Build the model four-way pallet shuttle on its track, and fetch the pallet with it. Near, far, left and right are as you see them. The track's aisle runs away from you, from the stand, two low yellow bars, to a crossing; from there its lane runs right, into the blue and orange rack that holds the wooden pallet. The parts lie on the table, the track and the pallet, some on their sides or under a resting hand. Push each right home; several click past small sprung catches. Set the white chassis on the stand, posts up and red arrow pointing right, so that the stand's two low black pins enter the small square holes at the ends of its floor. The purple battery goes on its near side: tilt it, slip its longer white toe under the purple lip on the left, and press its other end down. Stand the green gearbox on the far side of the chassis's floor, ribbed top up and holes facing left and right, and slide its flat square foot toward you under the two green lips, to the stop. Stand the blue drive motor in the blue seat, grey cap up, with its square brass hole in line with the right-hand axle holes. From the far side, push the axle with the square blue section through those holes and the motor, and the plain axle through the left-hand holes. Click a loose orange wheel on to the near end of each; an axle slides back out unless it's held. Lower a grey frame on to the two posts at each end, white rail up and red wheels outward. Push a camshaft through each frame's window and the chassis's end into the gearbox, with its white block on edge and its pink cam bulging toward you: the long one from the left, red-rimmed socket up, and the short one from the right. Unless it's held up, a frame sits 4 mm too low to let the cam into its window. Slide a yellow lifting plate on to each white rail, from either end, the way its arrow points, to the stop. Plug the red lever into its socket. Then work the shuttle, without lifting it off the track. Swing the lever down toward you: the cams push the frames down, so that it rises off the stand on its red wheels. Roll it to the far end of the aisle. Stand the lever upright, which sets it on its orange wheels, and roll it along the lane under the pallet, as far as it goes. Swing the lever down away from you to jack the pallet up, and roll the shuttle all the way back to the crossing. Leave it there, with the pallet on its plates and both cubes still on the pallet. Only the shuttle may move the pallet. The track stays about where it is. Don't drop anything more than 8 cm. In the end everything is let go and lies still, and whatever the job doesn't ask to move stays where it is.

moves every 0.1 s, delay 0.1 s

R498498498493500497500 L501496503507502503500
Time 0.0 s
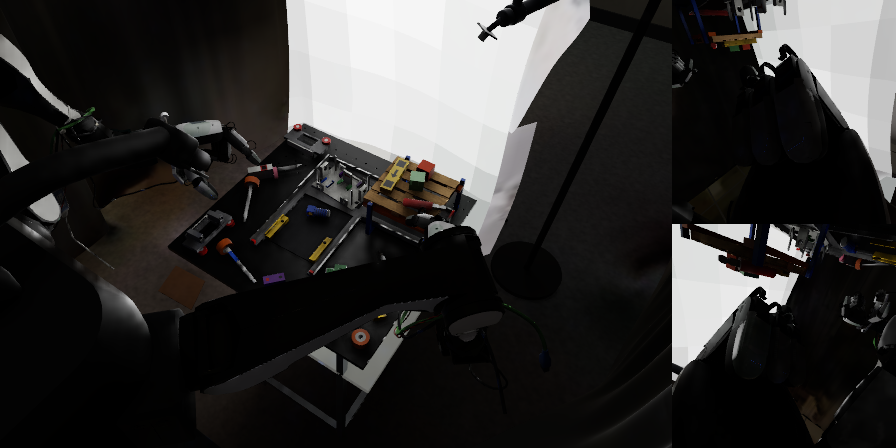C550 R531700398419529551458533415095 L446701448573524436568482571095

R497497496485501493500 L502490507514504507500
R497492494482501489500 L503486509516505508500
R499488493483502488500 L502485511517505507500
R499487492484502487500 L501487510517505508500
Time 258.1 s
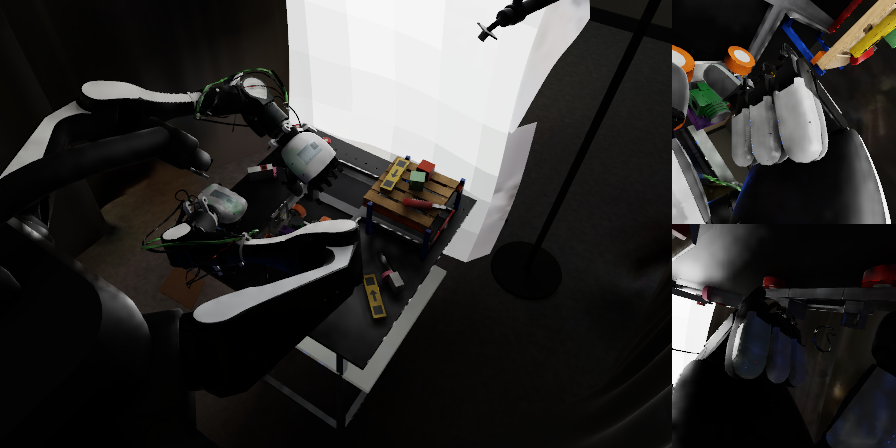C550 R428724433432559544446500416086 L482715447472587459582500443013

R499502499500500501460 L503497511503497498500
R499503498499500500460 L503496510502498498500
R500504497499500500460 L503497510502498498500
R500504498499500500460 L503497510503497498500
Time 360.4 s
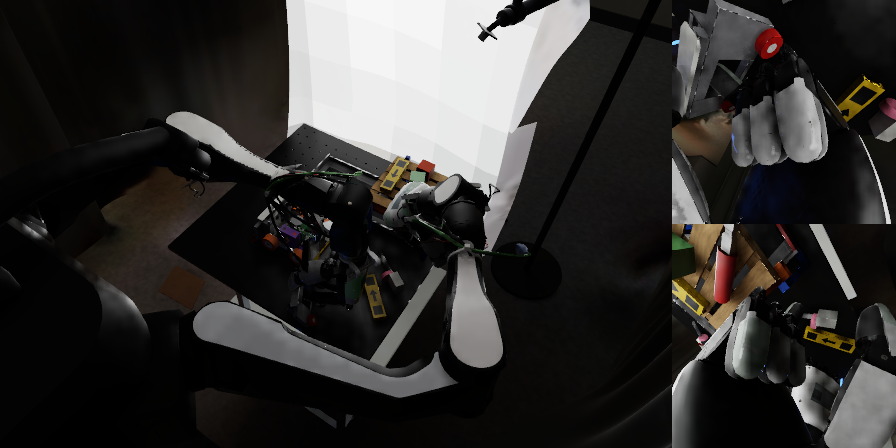C550 R543705402504595469550472418059 L482714386421543457549587497018

L501504495
L501502497
hold
hold
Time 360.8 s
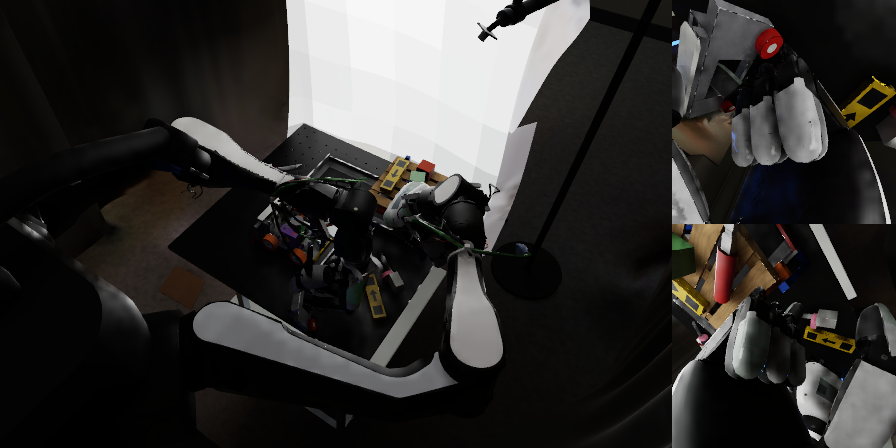C550 R543705402504595469550472418059 L482716385420541457547588497018

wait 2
L502503500
L503505501
L503504501
L503505500
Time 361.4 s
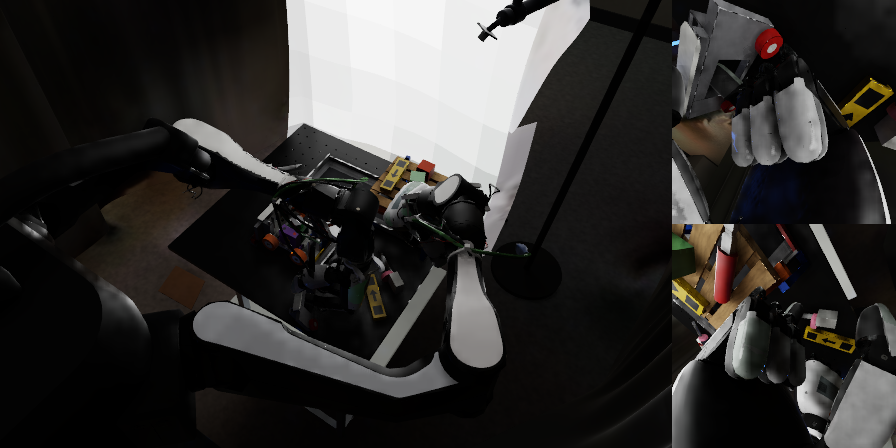C550 R543705402504595469550472418059 L483716385420541457547588497018

L504506501
L503506500
L502505500
L501505500
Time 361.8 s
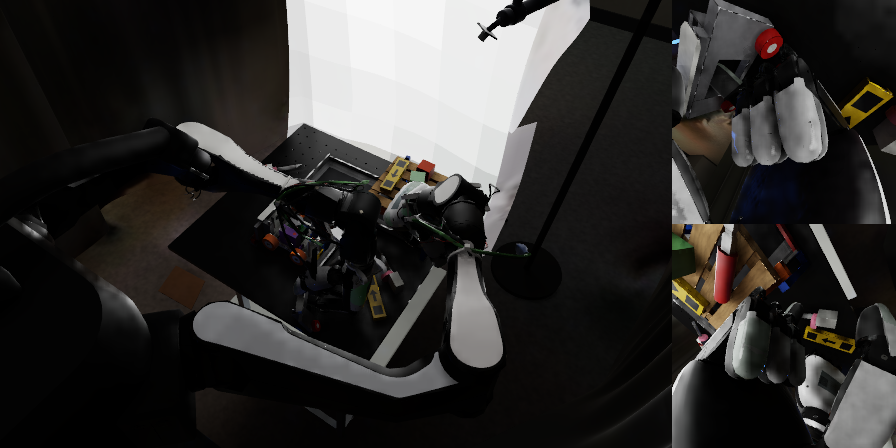C550 R543705402504595469550472418059 L484718385420541457547588496018

L500505500
L500505500
L500506500
L499505500
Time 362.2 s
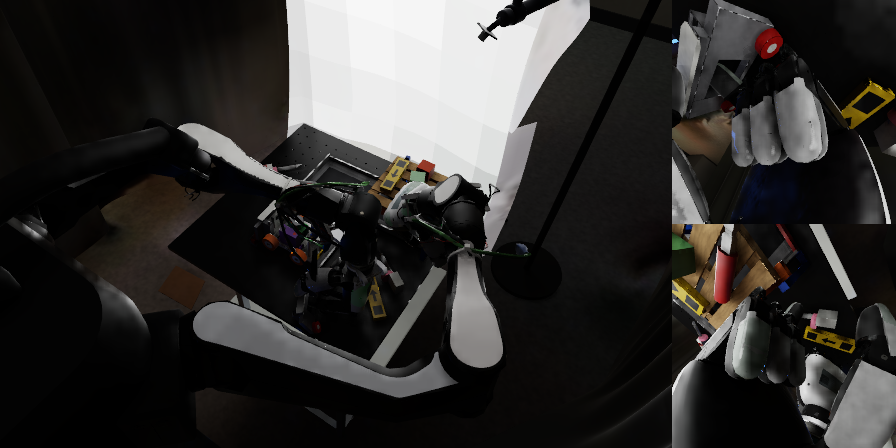C550 R543705402504595469550472418059 L484719385420541457547588496018

L500500500
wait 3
L500501500500500500518
L500501500500500500518
L500501500500500500515
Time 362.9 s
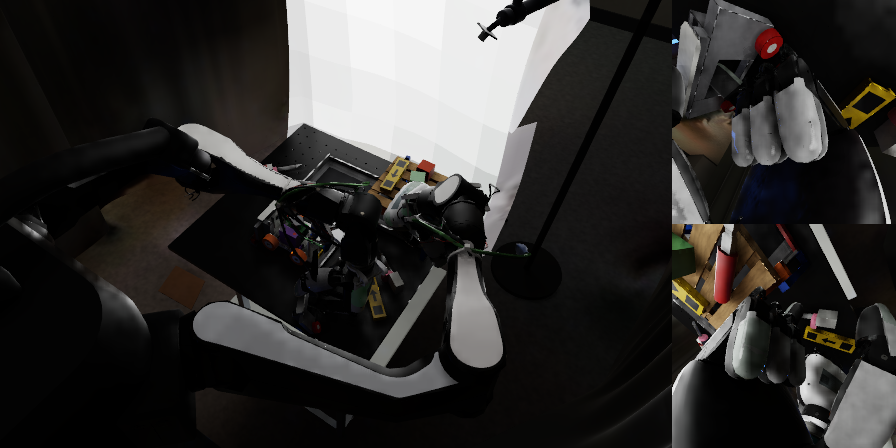C550 R543705402504595469550472418059 L484719385420541457547588496021

L500500500500500500509
L500500500500500500507
L500500500500500500505
L500500500500500500505
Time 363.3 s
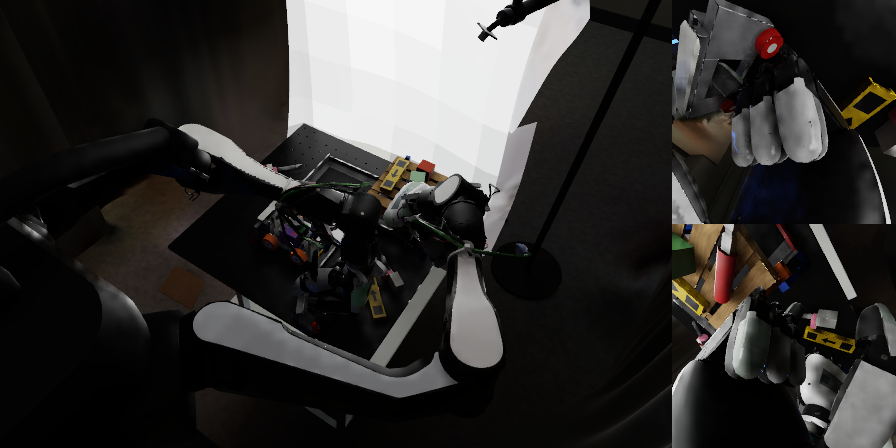C550 R543705402504595469550472418059 L484719385420541457547588496026

hold
L507495502
L513490504
L517487503
L518484503
L511490500
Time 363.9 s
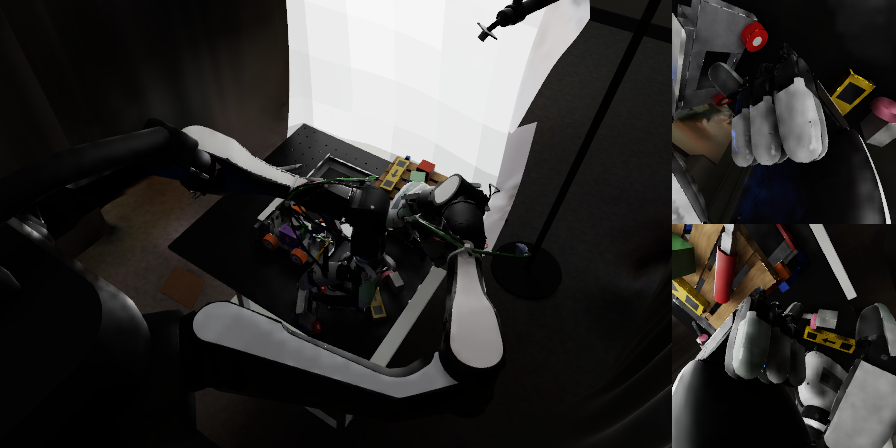C550 R543705402504595469550472418059 L490715387419541457547588496026

L505496499
hold
hold
hold
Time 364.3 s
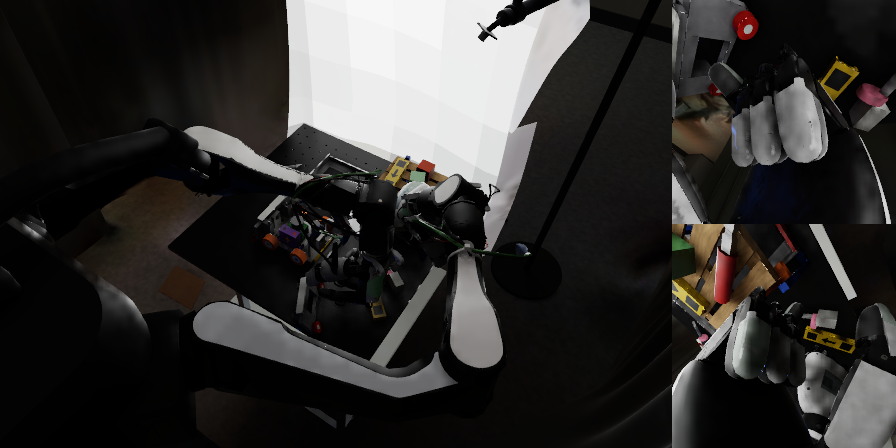C550 R543705402504595469550472418059 L491713387420542457547588497026

hold
L494491510503494497505
L489481520506488495505
L489482524506491495505
L489482530507490494506
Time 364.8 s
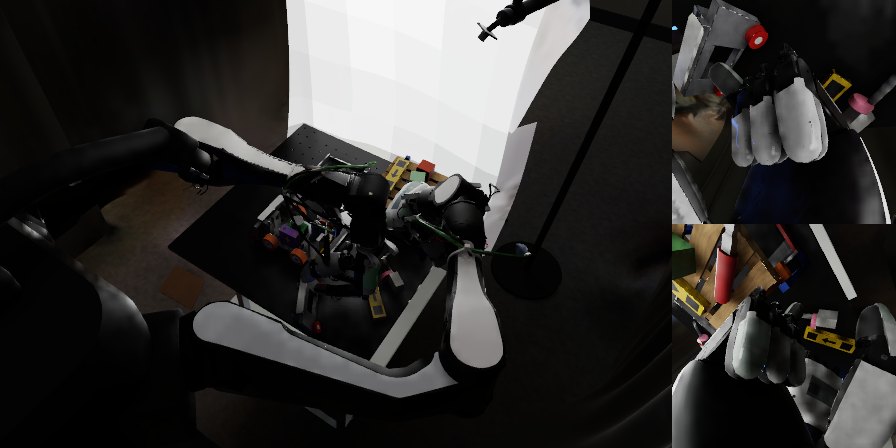C550 R543705403504595469550472418059 L489709391427547451551586506027

L486482530508486493506
L489488522506492495506
L488488526507491495507
L487486527508487493506
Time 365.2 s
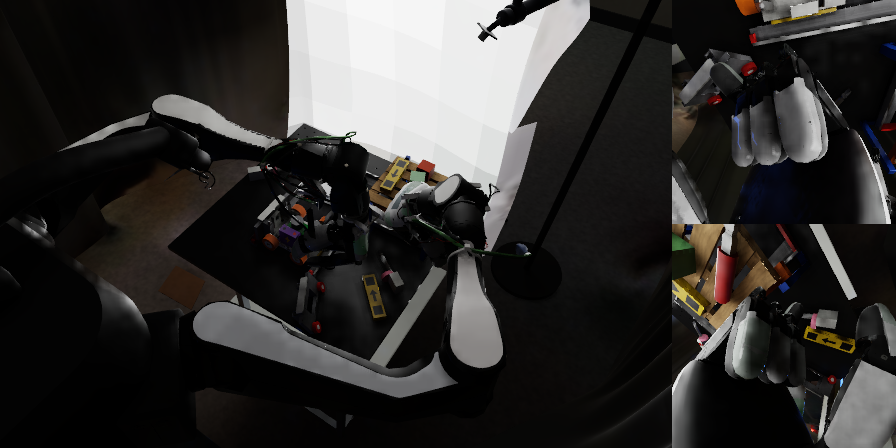C550 R543705403504595469550472418059 L485704399439557445555581522029

L483486532509485492507
L482485537510484492506
L481488536509484492507
L482489534509484492507
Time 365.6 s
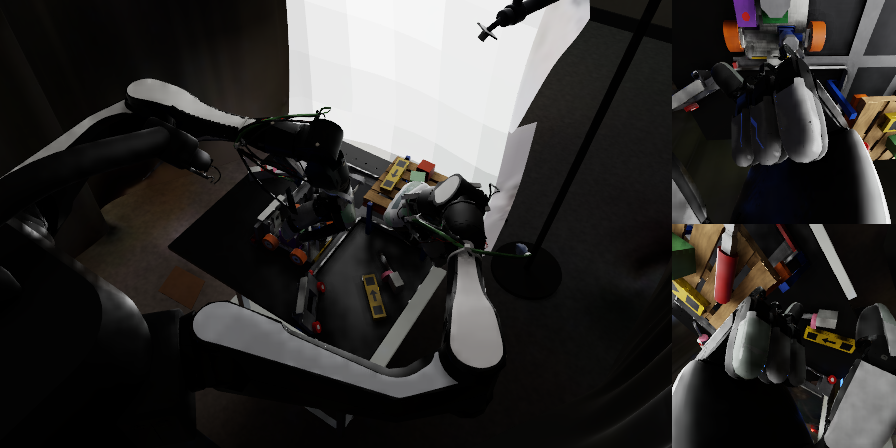C550 R543705403504595469550472418059 L480699411458569441556571543032

R488492496498495500494 L484492531509486493508
R475485493497489499494 L485494527508488494507
R470482493497487499495 L487496522506489495506
R468488492497486499493 L487496523506489494506
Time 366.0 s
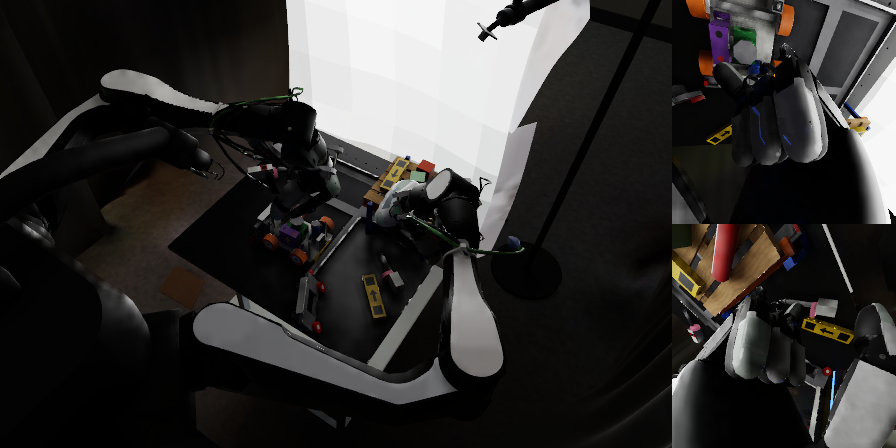C550 R536701401508594467558469425055 L475697421475578442552561560035

R467494491496485498494 L486497526508488494506
R472498492497488498495 L488497522507490495506
R470500492497487498493 L487499521506489495507
R466501491496486499494 L487500522507488494506
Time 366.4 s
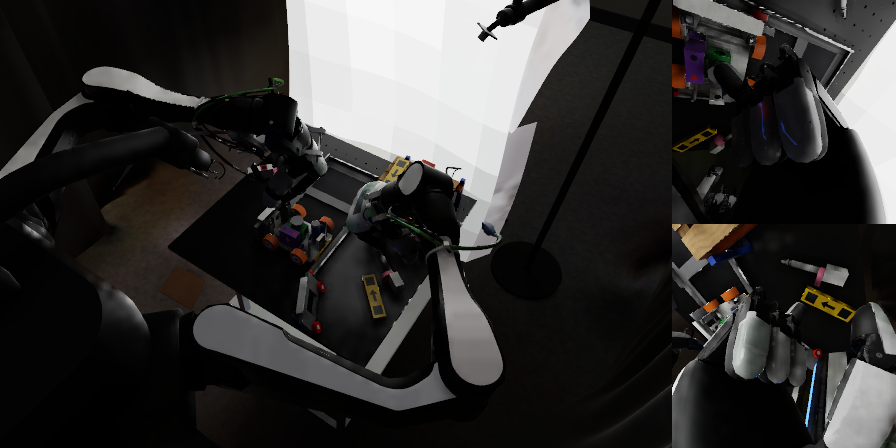C550 R525699398517592465569464437049 L471696429490584447546551573037

R470501493496487499500 L488500521506490495506
R469501493497487499493 L487502522506490495507
R466502492497485498494 L487503523507488494506
R469502493496487499495 L488503520506490496506
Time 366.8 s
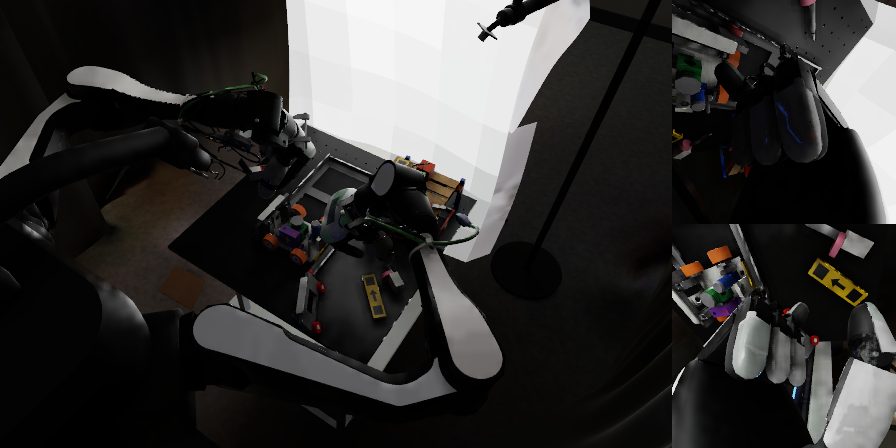C550 R513700395524590465578460452042 L467697437505589454538541583039

R468503493496487499500 L487504521506490496505
R466504492496485498500 L487507523507488495505
R469504492496487498500 L487506519506490496505
R468506492496486499500 L487507520506490496505
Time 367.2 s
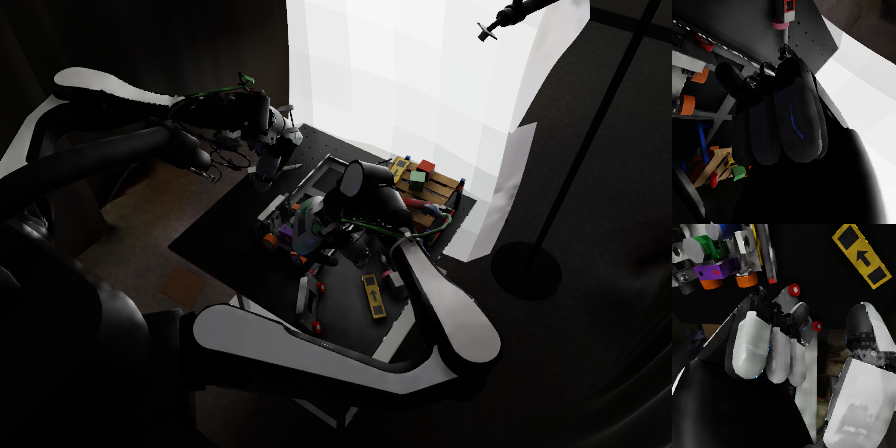C550 R501701392532588465585457468041 L463699445517591463527532591040

R466509492496485498500 L488508522507489494505
R469509492497487498500 L488508520506490495500
R469514493497487499500 L486509521506490496500
R471521493497487499500 L487511522507489495500
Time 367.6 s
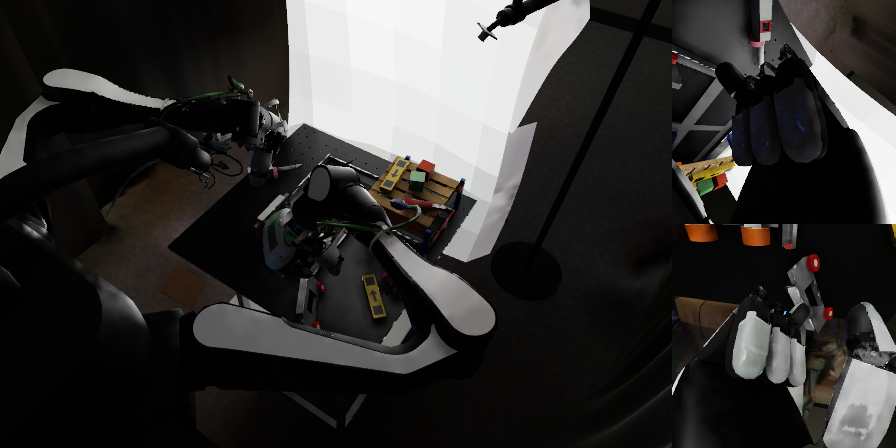C550 R490704389539586467588454484041 L459702453529592474515523596040

R475520494497489499500 L488510519506491496500
R484510496498494500500 L486512522507489496500
R493503500 L485515526508486493500
L487511518505491497500
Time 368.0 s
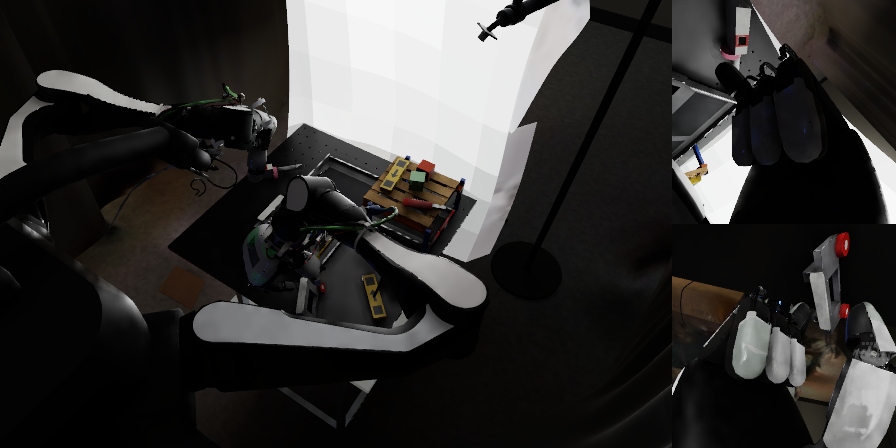C550 R484709387543585469588453494041 L456707461541591488500513599040

L486511519505492498500
L490512519506490496500
L490514518506491496500
L492509512504494498500
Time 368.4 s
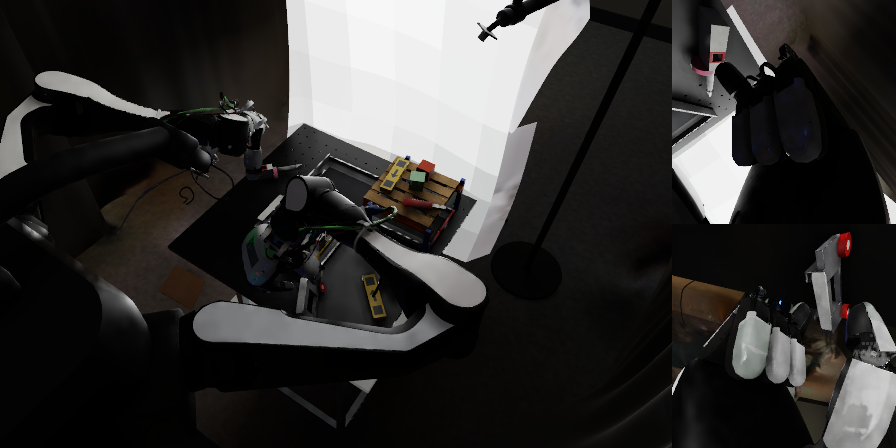C550 R484709387543585469588453494041 L452712468546589499488507599040

L493507510503496499500
L495507509503496498500
L495508509502496498500
L496507507502496499500
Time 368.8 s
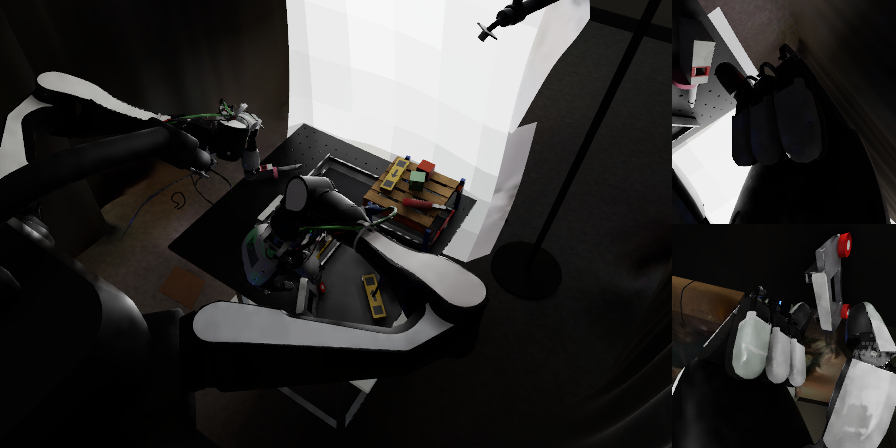C550 R484709387543585469588453494041 L450715471548588505482504598040

L497505507502497499500
L498505505502498499500
L498505505502498499500
L498505505502497499500
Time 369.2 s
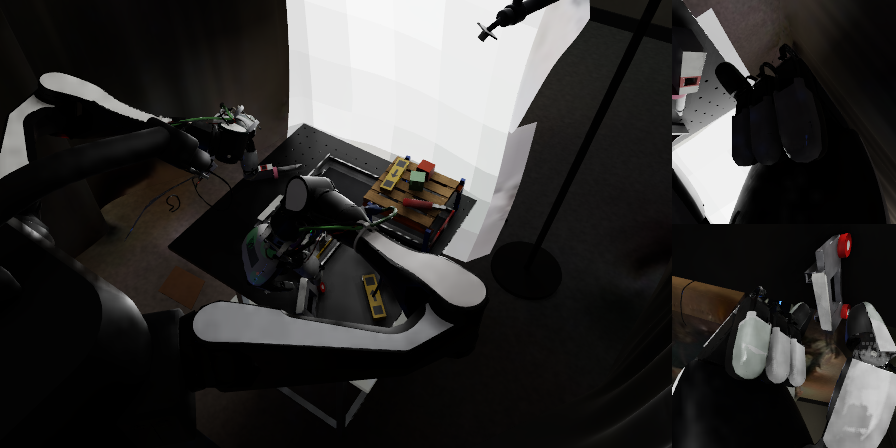C550 R484709387543585469588453494041 L449717473549587509479502598040

L499503504
L500502502
hold
hold
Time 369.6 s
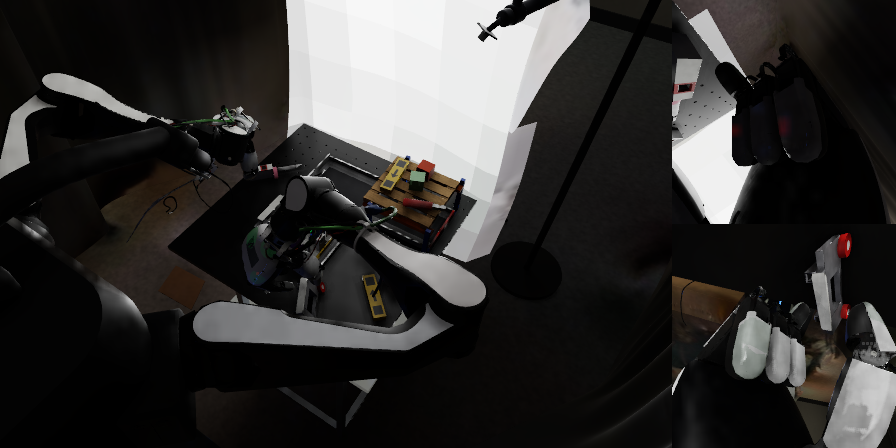C550 R484709387543585469588453494041 L448718474549586511477501597040

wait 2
R499503499500500500485
R499506498500500499485
R498506497500500499490
R497506497
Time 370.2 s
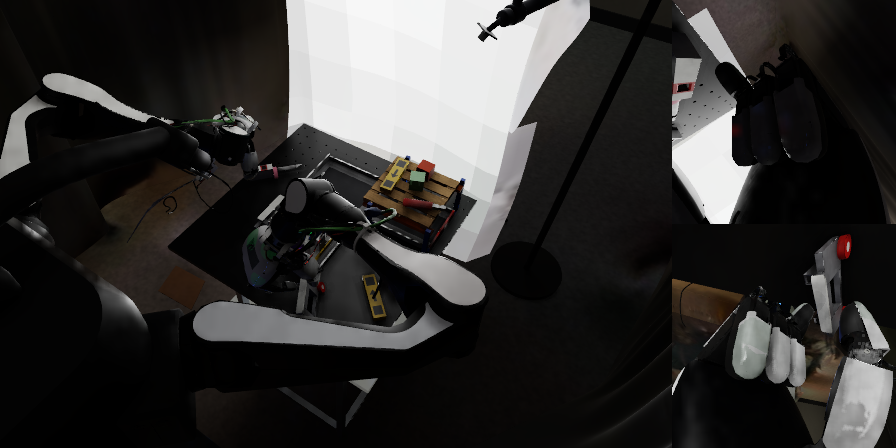C550 R484711387543585469588453494027 L448718474549586511477501597040

R497506497
R498505498
R499506498501499500500
R499507497
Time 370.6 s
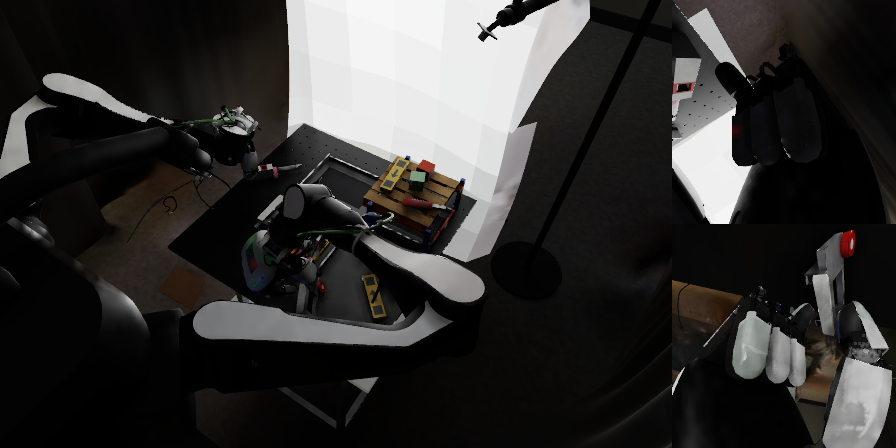C550 R483713387543585469588453493027 L448718474549586511477501597040

R500505497
R502504497
R504505498
R505505498
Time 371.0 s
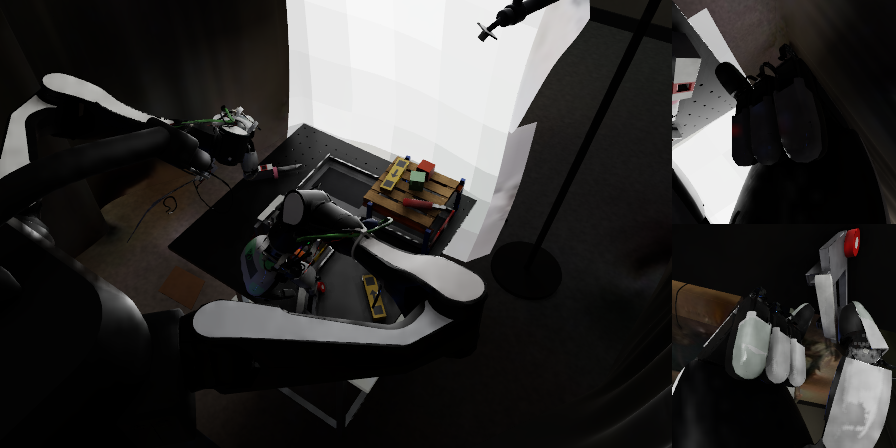C550 R483715386543585470588453494027 L448718474549586511477501597040

R504505498
R503506499
R503506499
R502503499
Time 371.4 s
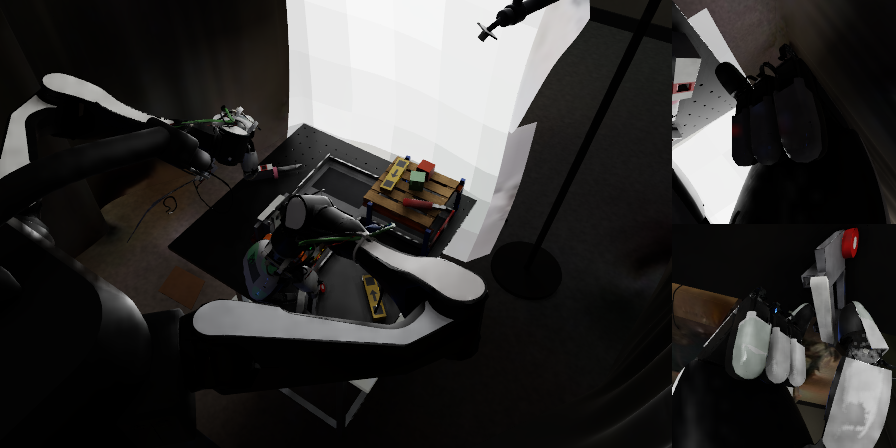C550 R484717385543585470588453494027 L448718474549586511477501597040

hold
hold
hold
R501500500500500500474
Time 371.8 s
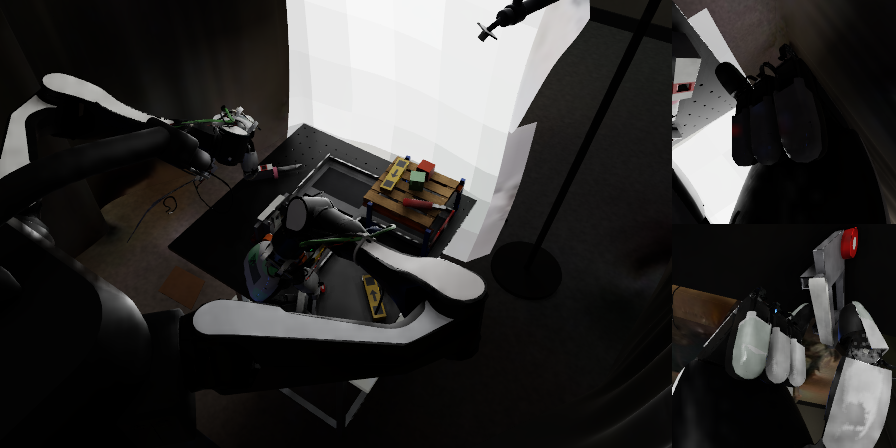C550 R484718385543585470588453494027 L448718474549586511477501597040

R501500500500500500474
R500500500500500500486
R500500500500500500490
R500500500500500500490
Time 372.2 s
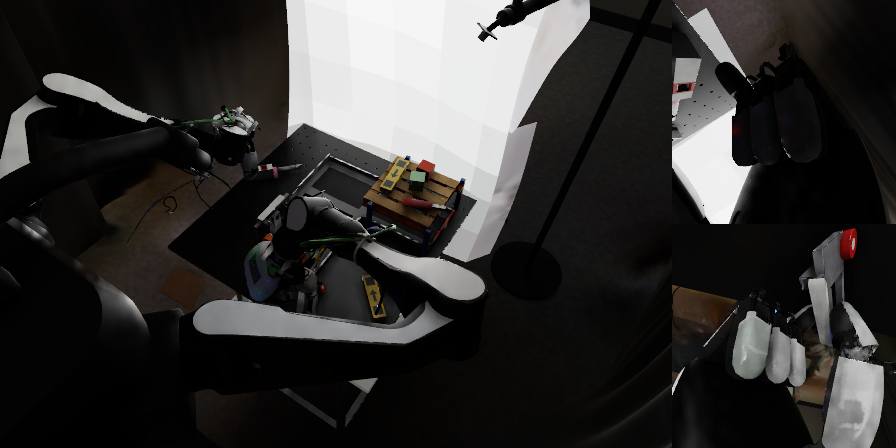C550 R484718385543585470588453494013 L448718474549586511477501597040

R500500500500500500490
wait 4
R500487500
R500475500
R500480501
R500492500
R501498499
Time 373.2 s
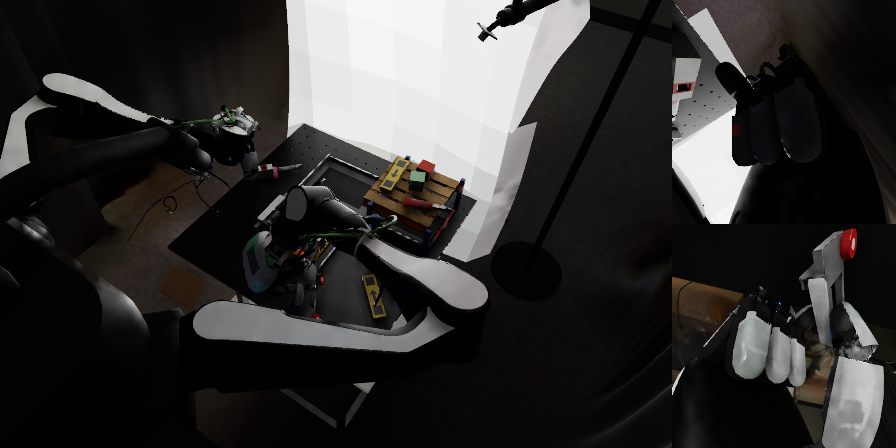C550 R484712386543585470588453494013 L448718474549586511477501597040

hold
hold
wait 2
R503486514502506506490
R507471527503512511490
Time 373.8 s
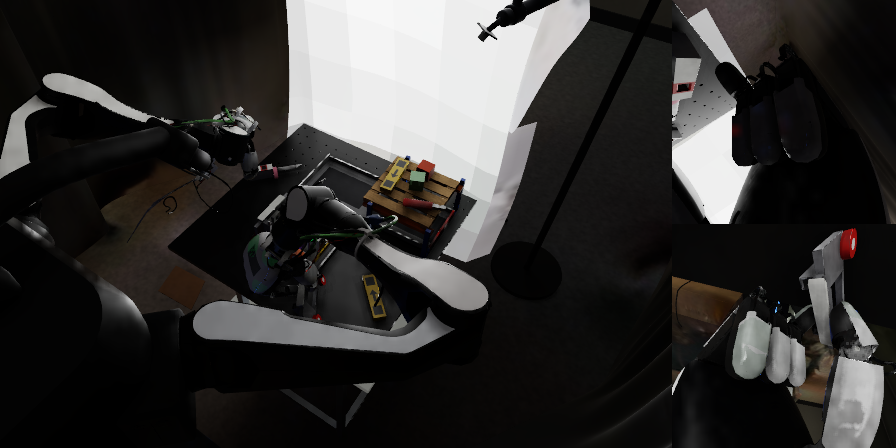C550 R484710385541586469589455493013 L448718474549586511477501597040

R512468538505516513490
R514473538506516514490
R512482536505515514490
R511487535504515514490
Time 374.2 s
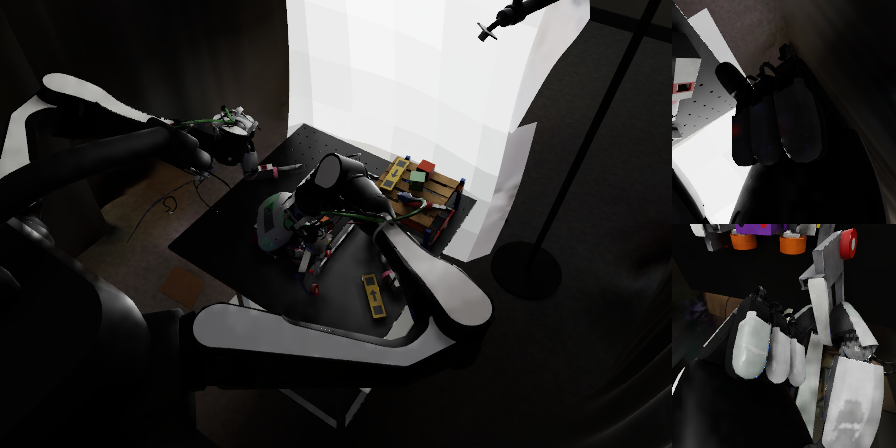C550 R488700399518593469592473473013 L448718474549586511477501597040

R508493524503510509490
R506498521503509508490
R504501521502508508490
R506502522502509508490
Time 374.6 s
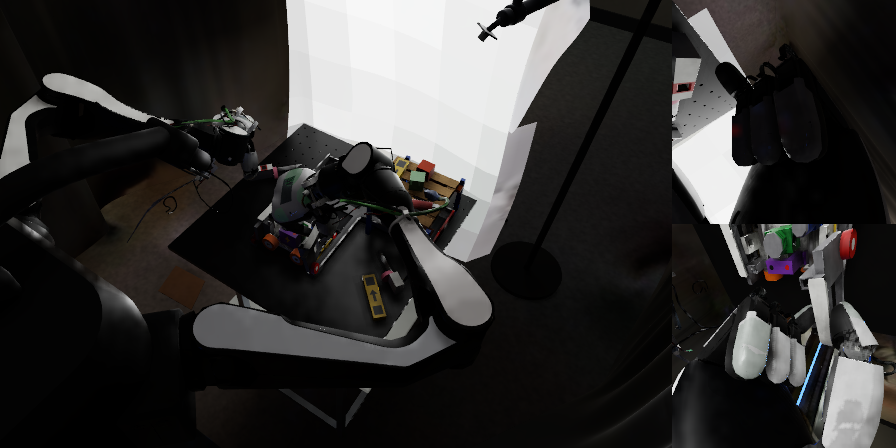C550 R491698409502596472590486459013 L448718474549586511477501597040

R504501515502506505490
R502503511501505505490
R501504510501504504490
R502505510501504504490
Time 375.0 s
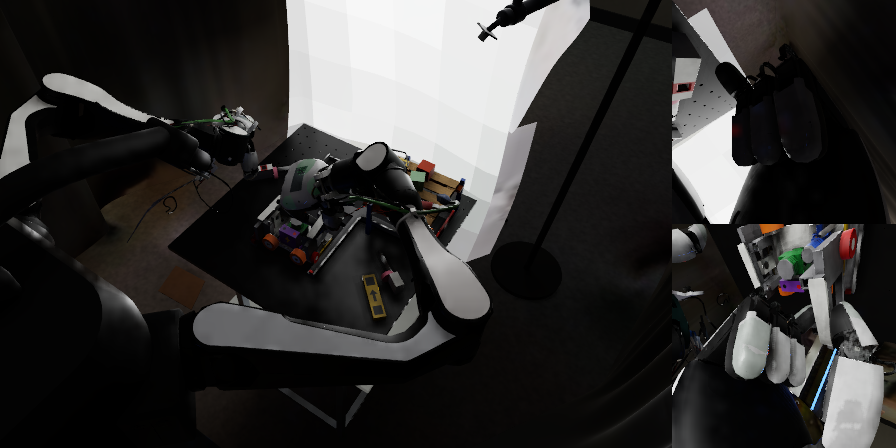C550 R493699414494596474588493452013 L448718474549586511477501597040

R501504509501503503490
R501504508500504503490
R501503509501503503490
R501503509501503503490
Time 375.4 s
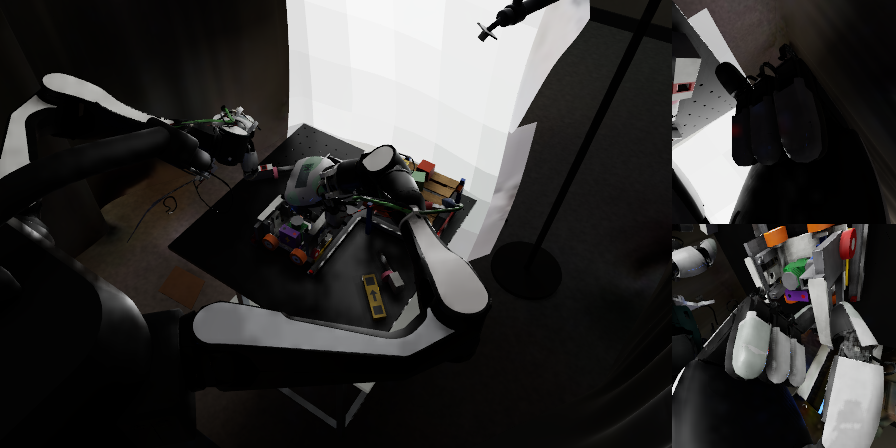C550 R493700417489596476586497449013 L448718474549586511477501597040

R501503506500503502490
R500502504
R499501502
R499501502
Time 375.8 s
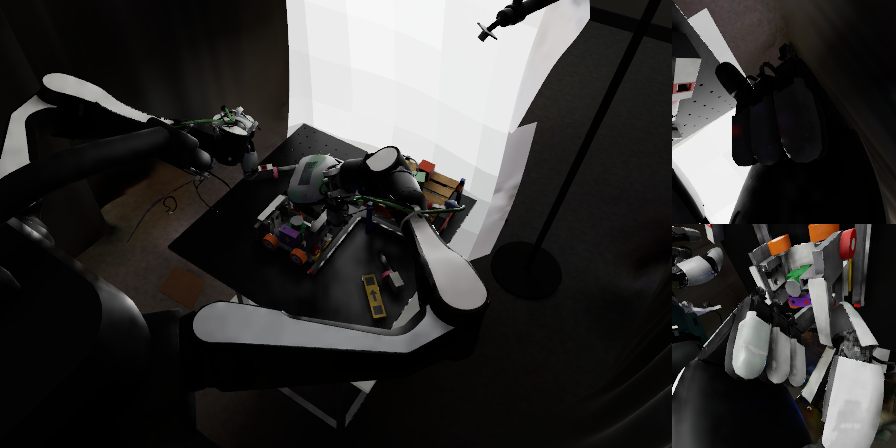C550 R494700418487596476585499447013 L448718474549586511477501597040

R499501501
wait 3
R499503503
R499505504
R499505503
R499505502
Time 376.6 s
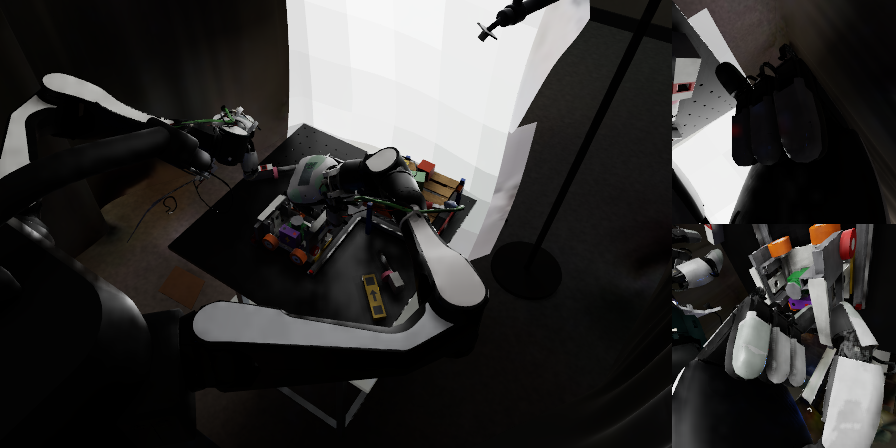C550 R494702419486596476585499447013 L448718474549586511477501597040

R500507501
R500506500
R500506500
R500507501
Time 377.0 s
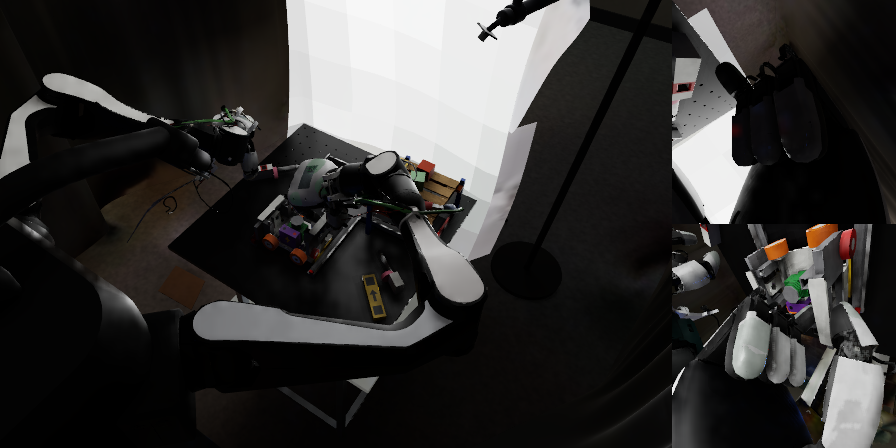C550 R494704419486596476585499447012 L448718474549586511477501597040

R500506501
R500500500
R500500500500500500490
hold
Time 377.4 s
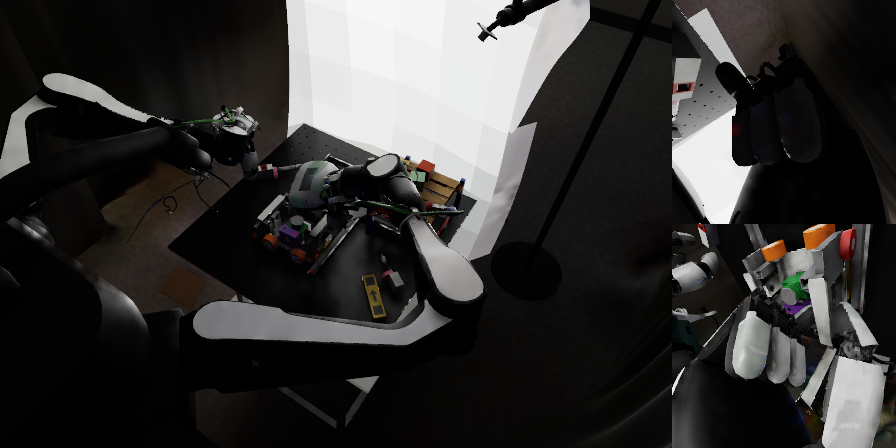C550 R494705419486596476585499447012 L448718474549586511477501597040

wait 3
R500503500
R500506500
R500506500
R500507501
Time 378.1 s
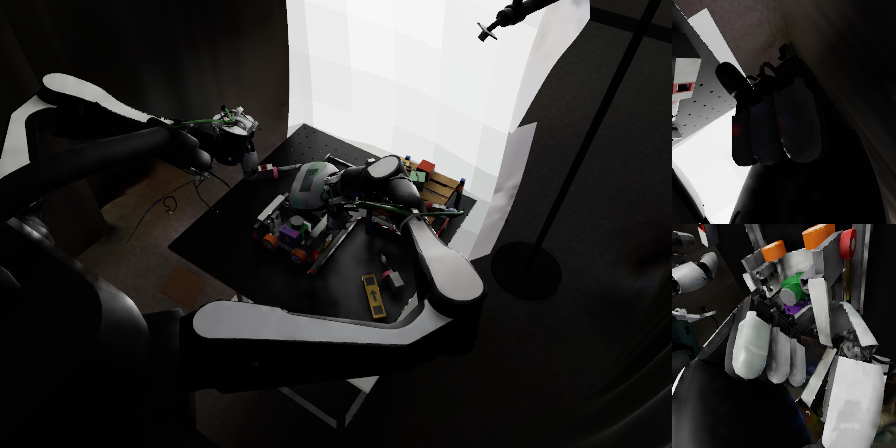C550 R494706419485596476584500446012 L448718474549586511477501597040

R500507501
R500507501
R500507501
R500508501
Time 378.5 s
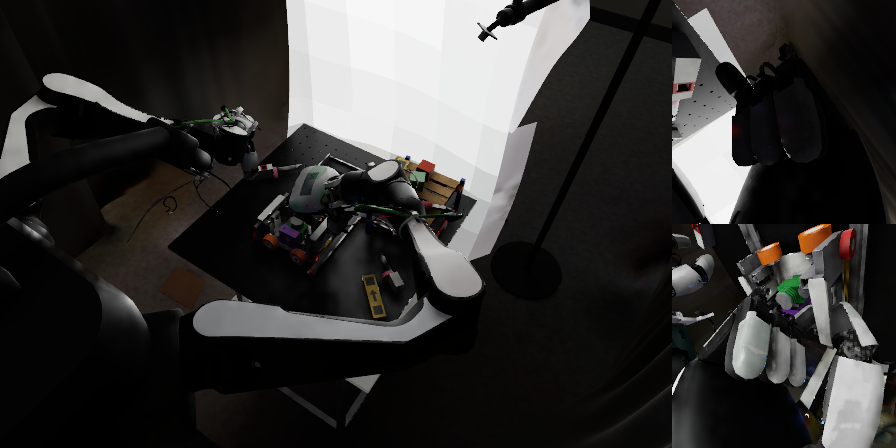C550 R494708419485596476585500447012 L448718474549586511477501597040

R500507501
R500507501
R500508501
R500507501
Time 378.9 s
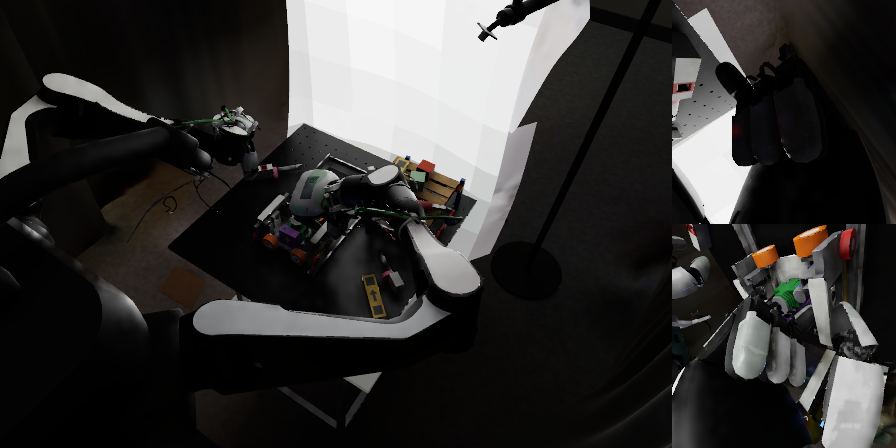C550 R494711419485596476585500447012 L448718474549586511477501597040

R500507501
R500507501
R500507501
R500504501
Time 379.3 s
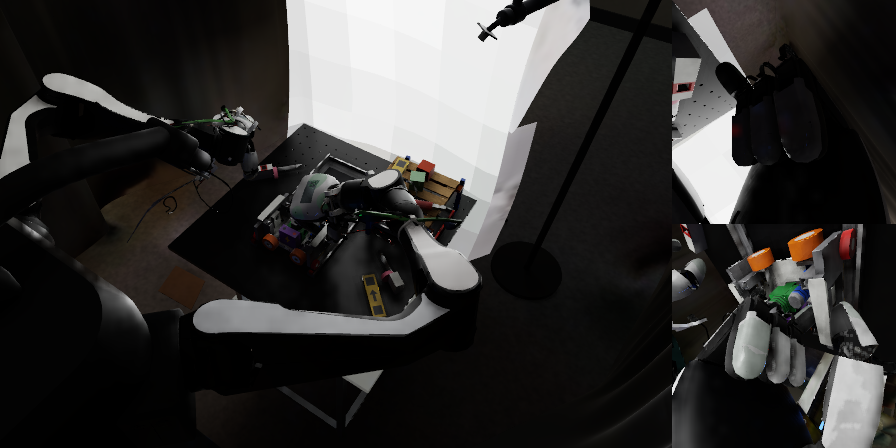C550 R494713419485596476584500447012 L448718474549586511477501597040

R500503501
R500500500
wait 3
R501500501500500500518
R501499500500500500518
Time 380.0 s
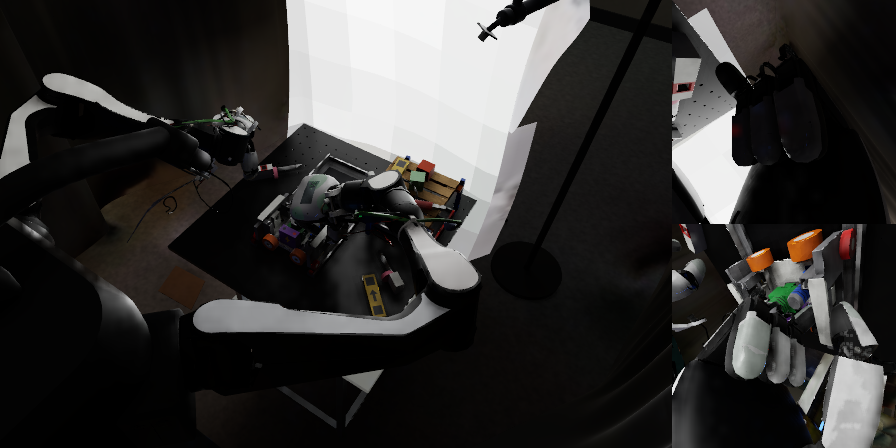C550 R494713419485596476584500447012 L448718474549586511477501597040

R500500500500500500515
R500500500500500500509
R500492501500500500507
R501485502500500500506
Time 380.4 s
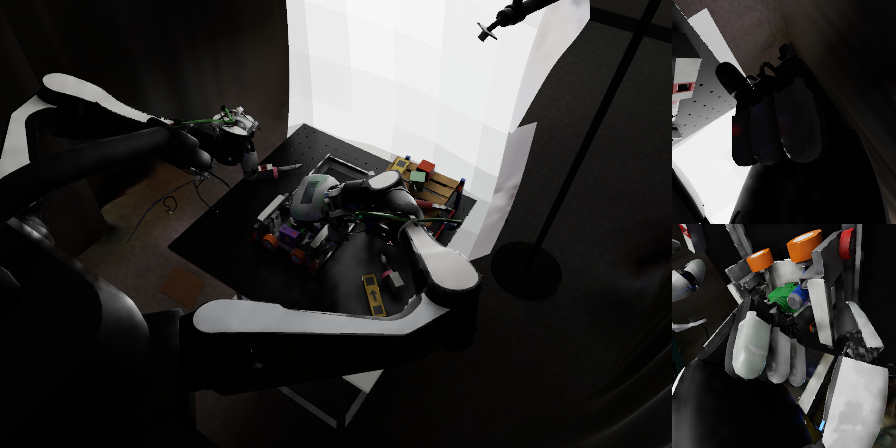C550 R494713419485596476584499446020 L448718474549586511477501597040

R502480503501499500505
R503479503501499500505
R502487501500500500505
R501495500500500500505
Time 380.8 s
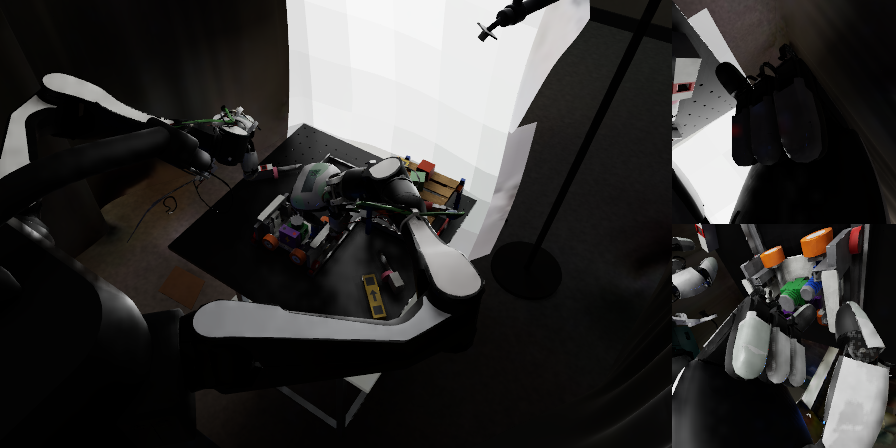C550 R495706420485596477584500446021 L448718474549586511477501597040

hold
hold
hold
L501502501500500500486
L503504502500500500486
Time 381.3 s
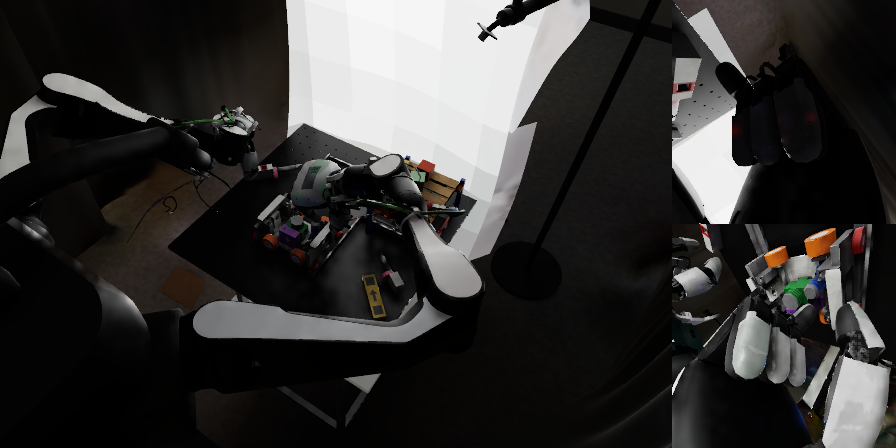C550 R495706420485596477584500446022 L448718474549586511477501597040

L503504502501500500491
L504505501
L505506501
L504505502501501501500
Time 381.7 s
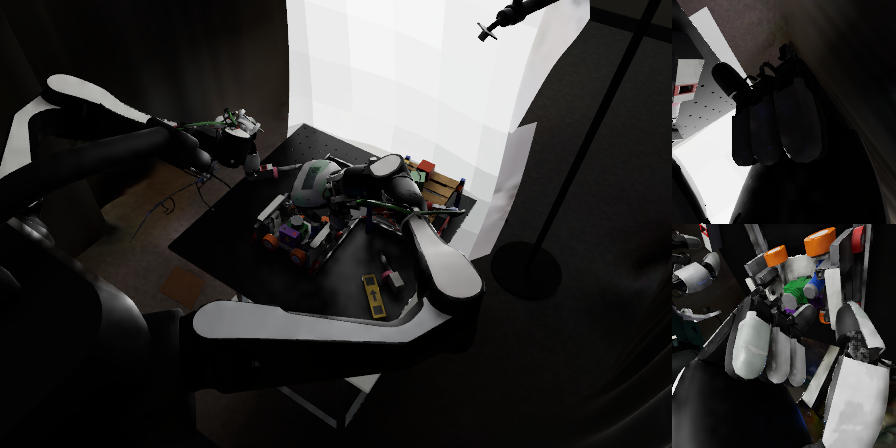C550 R495706420485596477584500446022 L450720475549586512477500597031

L504505502
L504506502
L503505502
L503506501
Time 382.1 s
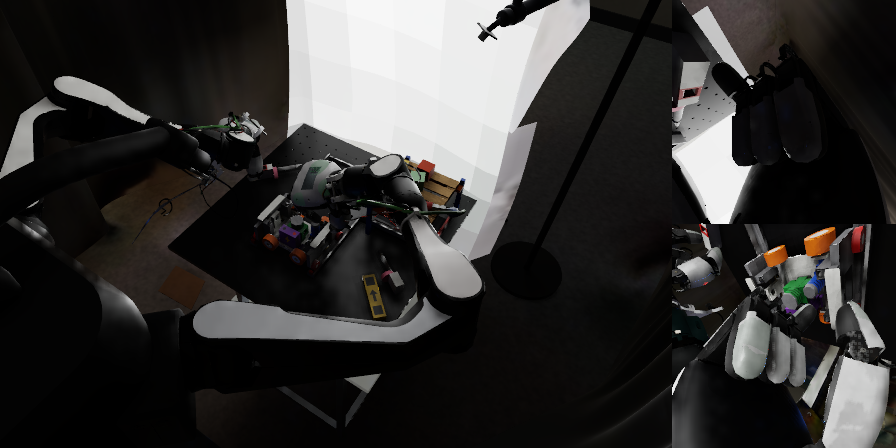C550 R495706420485596477584500446022 L451722475549586512478499597031

L504507501
L503506501
L503506501
L501507501
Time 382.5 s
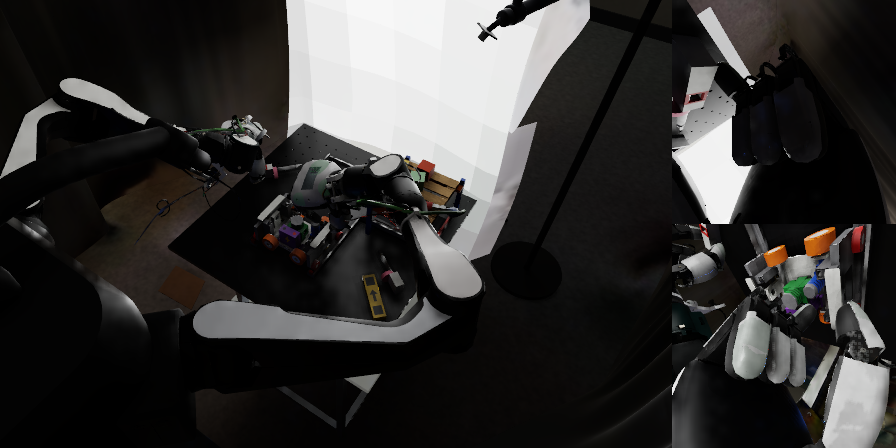C550 R495706420485596477584500446022 L452724476549586512478499597031

L500506500
L500503500
hold
hold
